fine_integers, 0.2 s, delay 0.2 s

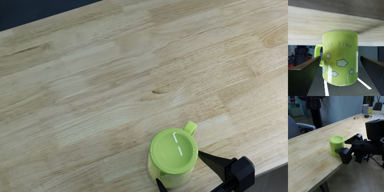R 421 -1 56, 92 19 -34, -20 98 0, 86. Camera 273 132 721, 41 -17 -89, -38 -92 0
42088,-99,5563,-1955,19080,1314,8556

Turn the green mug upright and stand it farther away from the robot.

44735,530,5333,-1918,18807,1257,8596
